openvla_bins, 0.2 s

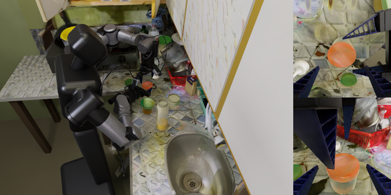R -11 -84 1388, 52 -50 69, 85 35 -38, 103. L 2 -127 1376, 1 72 69, -73 48 -49, 102. Camera 986, -1 -72 -69

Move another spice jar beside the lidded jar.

130 128 107 138 127 114 255 128 128 128 128 128 128 255
